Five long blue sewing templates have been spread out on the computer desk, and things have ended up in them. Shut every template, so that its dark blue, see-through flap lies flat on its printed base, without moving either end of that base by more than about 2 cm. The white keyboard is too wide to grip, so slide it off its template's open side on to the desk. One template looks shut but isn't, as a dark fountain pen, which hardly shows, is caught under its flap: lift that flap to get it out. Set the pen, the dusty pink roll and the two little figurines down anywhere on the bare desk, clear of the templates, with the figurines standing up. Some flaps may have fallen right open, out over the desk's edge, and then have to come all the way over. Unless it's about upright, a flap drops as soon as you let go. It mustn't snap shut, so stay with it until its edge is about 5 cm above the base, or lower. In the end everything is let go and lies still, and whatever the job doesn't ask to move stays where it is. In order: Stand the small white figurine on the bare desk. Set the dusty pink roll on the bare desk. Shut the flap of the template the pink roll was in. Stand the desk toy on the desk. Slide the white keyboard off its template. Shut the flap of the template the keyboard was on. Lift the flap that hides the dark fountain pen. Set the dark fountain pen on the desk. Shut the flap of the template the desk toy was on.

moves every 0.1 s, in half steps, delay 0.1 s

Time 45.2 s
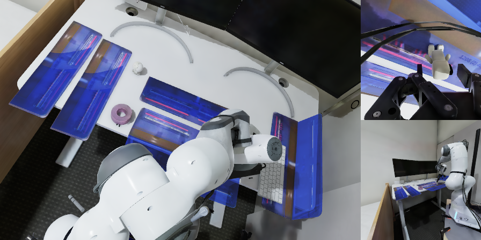C558 R605730353491593537403499477060e518619276

R504506498
R503502497
hold
hold
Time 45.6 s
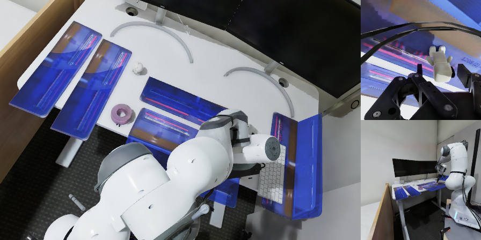C558 R606731353492593536403500478060e518619276

hold
hold
hold
hold
R499498501500500500460
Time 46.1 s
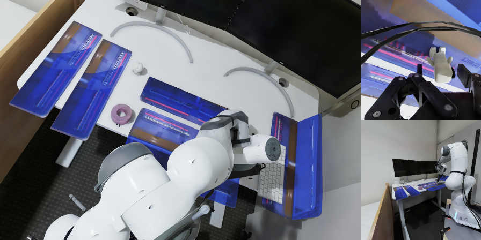C558 R606731353492593536402500478060e518619276

R500498500500500500460
R500498500500500500460
R500498500500500500460
R500498500500500500463
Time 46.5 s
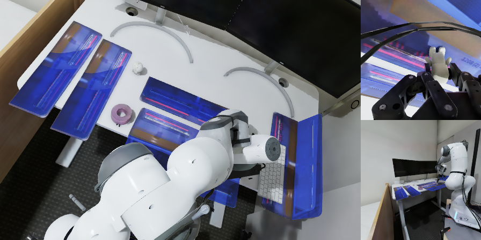C558 R606731353492593536402500478033e518619276

R500498500500500500467
R500498500500500500467
R500498500500500500467
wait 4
R500468500500506500490
R500438500500512500490
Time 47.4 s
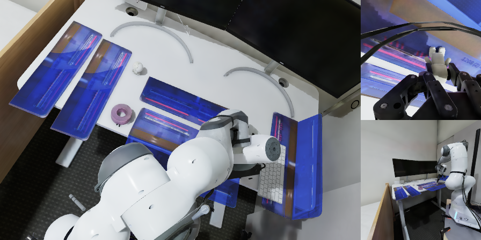C558 R606731353492593537402500478033e518618275

R497402521500526500490
R491376543499534501490
R482400589499538501490
R477434624497540503490
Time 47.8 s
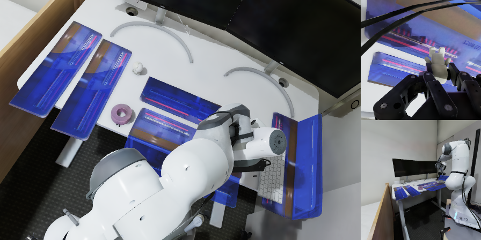C558 R607718357498592538401502490033e515617273

R476476648496538504490
R488504662494538503490
R502520668494538500490
R510526671494540500490
